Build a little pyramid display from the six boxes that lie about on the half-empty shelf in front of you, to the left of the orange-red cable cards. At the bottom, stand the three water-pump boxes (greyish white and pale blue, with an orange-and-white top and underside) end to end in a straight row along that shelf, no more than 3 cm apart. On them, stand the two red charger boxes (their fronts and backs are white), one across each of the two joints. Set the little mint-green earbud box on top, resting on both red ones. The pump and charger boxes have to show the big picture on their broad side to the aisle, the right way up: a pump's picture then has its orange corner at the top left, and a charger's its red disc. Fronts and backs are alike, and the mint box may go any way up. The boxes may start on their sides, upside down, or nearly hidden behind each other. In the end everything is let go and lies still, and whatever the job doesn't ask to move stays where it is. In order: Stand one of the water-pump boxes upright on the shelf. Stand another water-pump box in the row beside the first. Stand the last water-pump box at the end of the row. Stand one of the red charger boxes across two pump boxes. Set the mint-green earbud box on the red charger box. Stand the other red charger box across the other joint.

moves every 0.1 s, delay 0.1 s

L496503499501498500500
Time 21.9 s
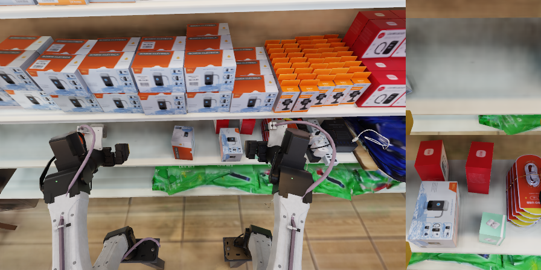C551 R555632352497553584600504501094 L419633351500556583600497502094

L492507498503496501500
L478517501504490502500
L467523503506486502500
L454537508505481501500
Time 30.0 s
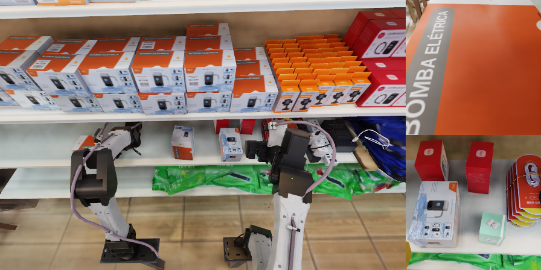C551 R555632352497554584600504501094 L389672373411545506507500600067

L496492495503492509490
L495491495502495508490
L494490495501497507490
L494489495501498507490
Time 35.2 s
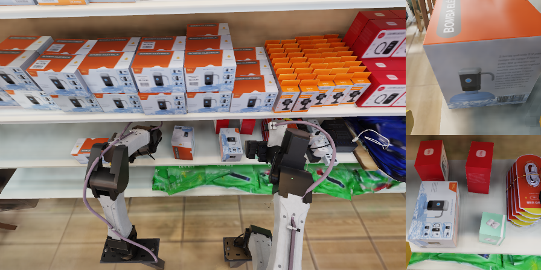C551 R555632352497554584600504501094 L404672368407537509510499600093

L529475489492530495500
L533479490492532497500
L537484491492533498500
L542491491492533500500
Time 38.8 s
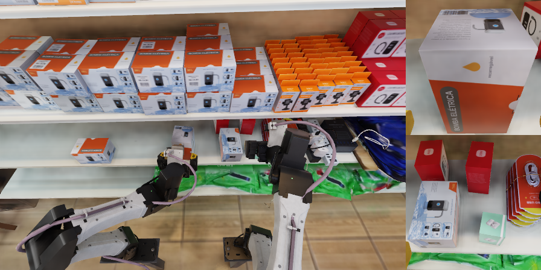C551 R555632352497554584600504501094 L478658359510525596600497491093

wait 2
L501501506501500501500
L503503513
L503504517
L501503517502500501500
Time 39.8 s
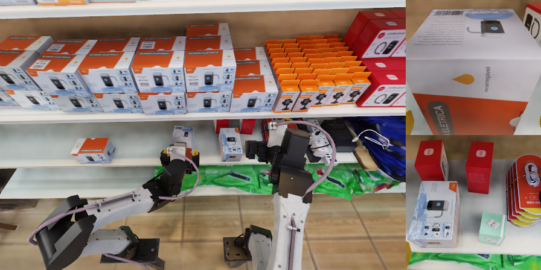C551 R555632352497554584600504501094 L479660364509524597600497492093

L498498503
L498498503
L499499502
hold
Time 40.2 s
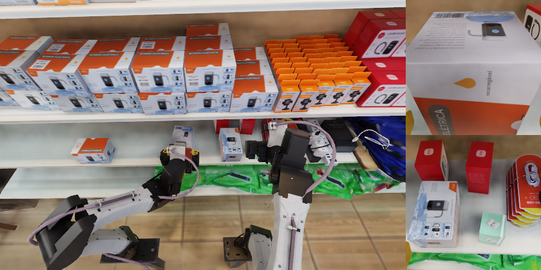C551 R555632352497554584600504501094 L479660365509523597600498491093

hold
hold
hold
L501502505
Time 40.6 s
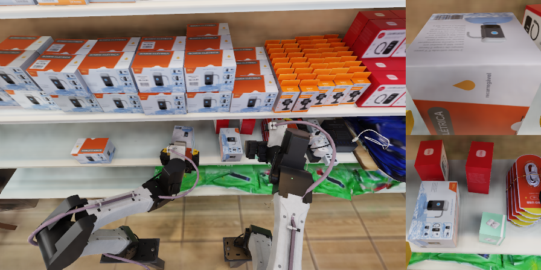C551 R555632352497554584600504501094 L479659365509523597600498491093

L502503510500501501500
L503505518
L504505524
L505506527
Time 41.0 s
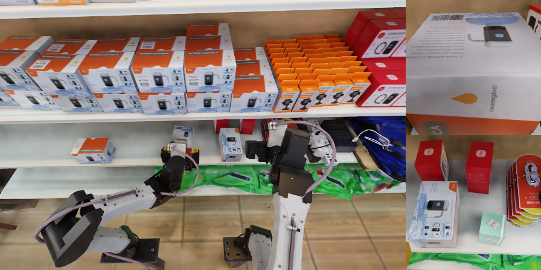C551 R555632352497554584600504501094 L479661371509523597600498492093

L504506527
L503505521
L502503516500501500500
L503501508
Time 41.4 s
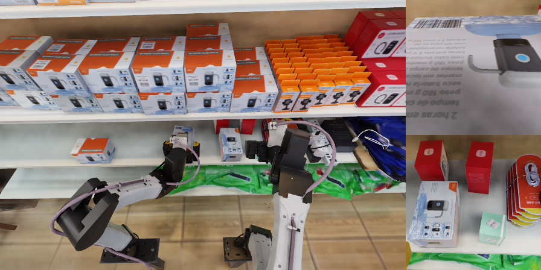C551 R555632352497554584600504501094 L480663378508523597600499492093

L502500503
L502499501
hold
hold
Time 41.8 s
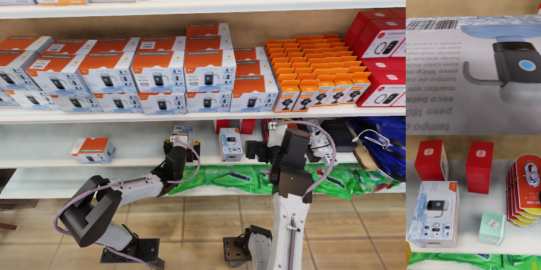C551 R555632352497554584600504501094 L480663379509523597600499491093

hold
L500500501500500499460
L500500501500500500460
L500501500500499500478
L499501500500499500481
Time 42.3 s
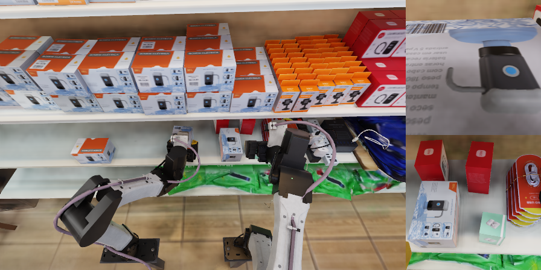C551 R555632352497554584600504501094 L481663379510523597599498490069

R495501499502498499500 L499501500500499500481
R490502498504496498500 L499501500500499500481
R476507503508491496500 L498476500503498495490
R465509506511486494500 L497452500507498490490
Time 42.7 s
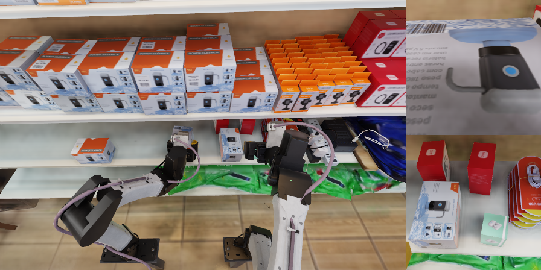C551 R553632352495551586600502504094 L481663380510523597599498490069

R456515508512483493500 L491448497505497485490
R452517508513481491500 L486445495505495479490
R449522508513480490500 L477450493501493472490
R448522507514481490500 L473458491498492467490
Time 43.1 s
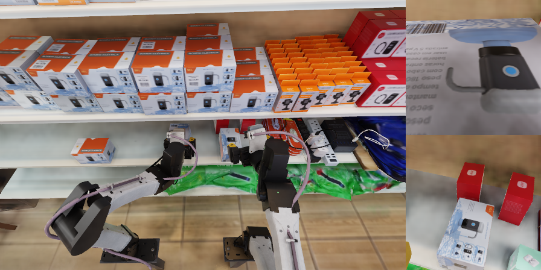C551 R536633355478534591596493526094 L478658379508526596599491494069

R445527506513481489500 L469464489496491465490
R444533507512481488500 L470464488495491463490
R443534504513481487500 L472464487495491463490
R443535501513481487500 L474464487496491463490
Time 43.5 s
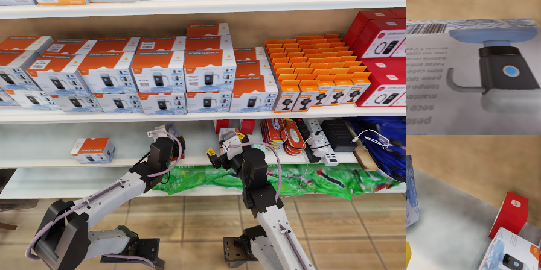C551 R516638358457517589586477546094 L465656375503539592594468511069

R441531495515481487500 L476465486496491464490
R441529492516481487500 L477468484496491465490
R440530488517481487500 L478469483496491466490
R440531485517481487500 L479469482496491466490
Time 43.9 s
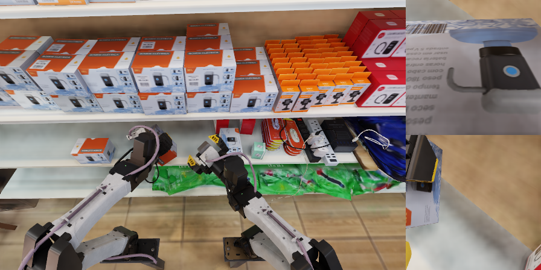C551 R495645357438504578570459558094 L453654370502551586579446530069

R438525484519482488500 L480469482496491468490
R436514485522482491500 L481470482496491469490
R444515485519484492500 L485471484498492473490
R451517487515486493500 L487473485499493477490
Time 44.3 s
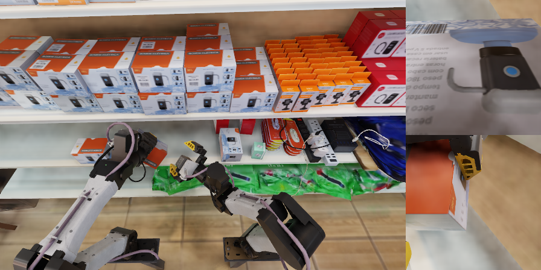C551 R474652353423495564554441560094 L442652365504562579556434549069

R467511488511490496500 L493488489497495484490
R478510490507493497500 L496502493495497490490
R488505493504496498500 L501501496497500493490
R492502496502498499500 L503496498500501495490
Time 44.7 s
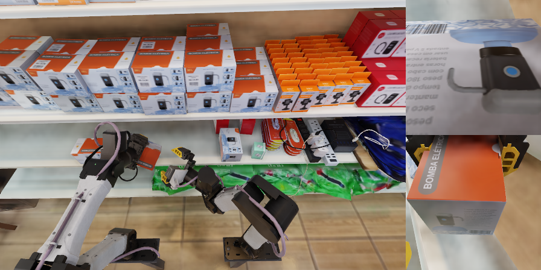C551 R465657349417493555545433559094 L437653361505568573543432560069

R494499497 L504491499503501496490
R495499498 L505489499503501497490
R496499499 L504489499503501497490
R496499499 L504489499504501497490
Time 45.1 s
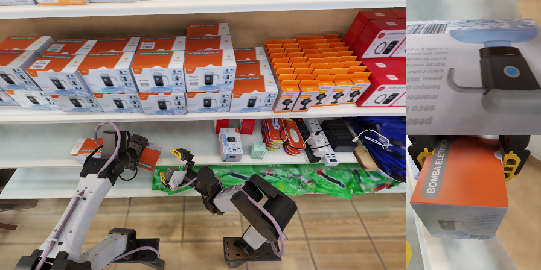C551 R464657349416493554544432559094 L437655361506569572542433561069

R496499500 L503489499504501498490
R497499500 L502490499503501499490
R498497501 L501491500503500499490
R499496501 L501494500
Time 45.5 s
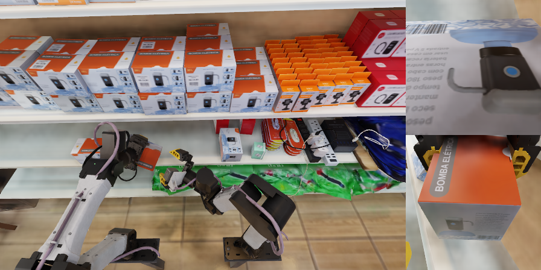C551 R463658348416494554543432559094 L438653361508568573541431560069

R499497501 L500497500
hold
hold
hold
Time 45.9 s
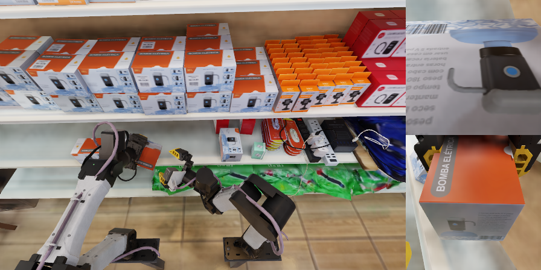C551 R463657348416493554543432559094 L438652361508567573541430559069

hold
R497500502
R494500504499500500500
R488499506498500500500
R484499508497501500500
R486502507496501499500
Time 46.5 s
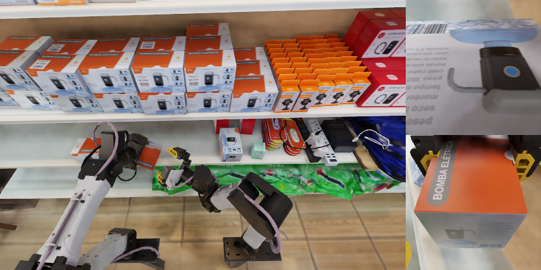C551 R460656350415493553543432559094 L438652361508567574541430559069

R490503506496501499500
R496503504497501500500
R499503503497501500500
R501504502497501500500
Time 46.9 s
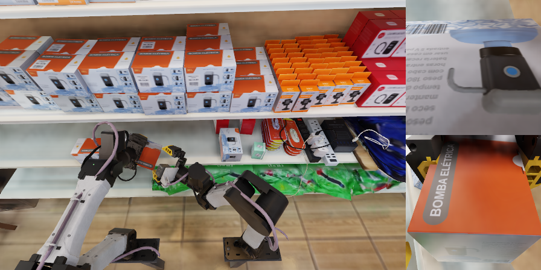C551 R456656351415494552542432560094 L438652361508567574541430559069

R501503502497501500500
R501502502497501500500
R501503502497501500500
R501501502
hold
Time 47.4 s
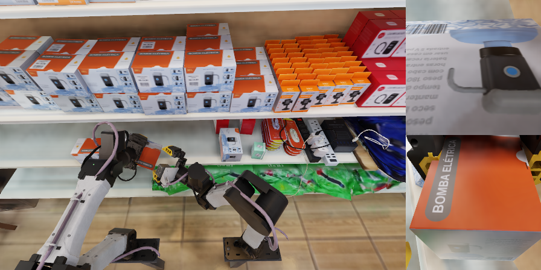C551 R456657351415495553542433561094 L438652361508567574541430559069

hold
hold
hold
hold
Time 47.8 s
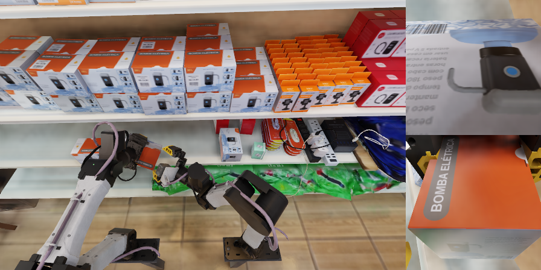C551 R456657351415495553542434562094 L438652361508567574541430559069

R495499504
R489498508
R481498513
R475501515
R477502512
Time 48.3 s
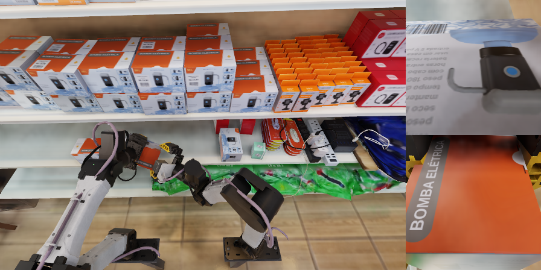C551 R451656356416495553543434561094 L438652361508567574541430559069

R481502509
R490502504
R495503501
R498504499
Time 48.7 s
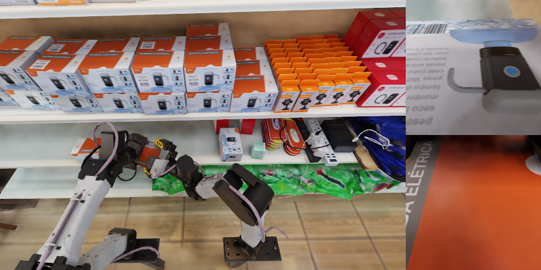C551 R447655358416495553543434561094 L438652361508567574541430559069

R498504499
R498504499
R497504499
R498504499500500500460
R498502500500500500460
R500501499500500500477
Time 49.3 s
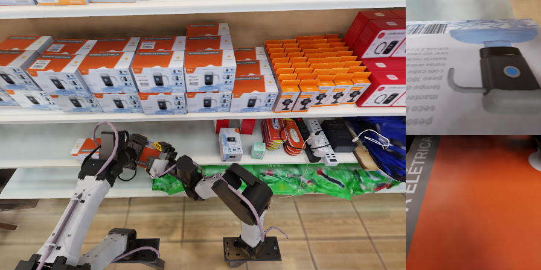C551 R447656359416495554544434561072 L438652361508568573541431559069

R499502498500499500481
R499502498500499500482 L501500501500500500525
R499502498500499500482 L501500501500500500525
R499501498 L500501500500500500518
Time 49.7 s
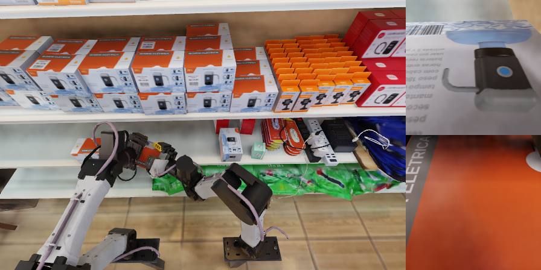C551 R447656359416495555544434561069 L438651361508566574541430558084

R500496497 L499506497
R500496498 L499492492501501500500
R500496498 L499479487503501500500
R500497498 L499469476503501500500
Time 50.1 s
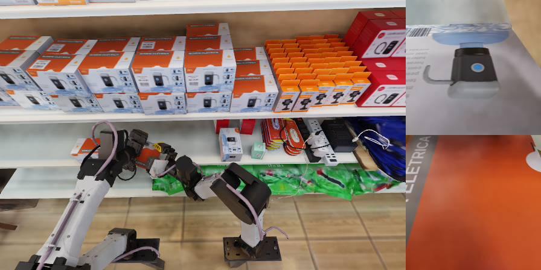C551 R446657359416496554543434561069 L438650361508566575540429558093

R501497498 L498465470504501500500
R501499499 L497464466504502501500
L496465465503502502500
R497490500500498501490 L494469474504505507500
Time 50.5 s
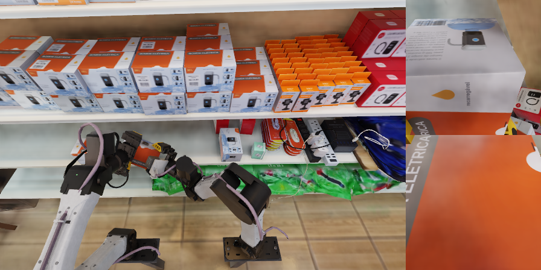C551 R446657358416495554543434562069 L436639351508564576540428557094

R493477501501496504490 L492477483504506512500
R487477507495493502490 L487489496501508519500
R480475512491491502490 L484494505500509524500
R477476517486490501490 L481491508501509527500
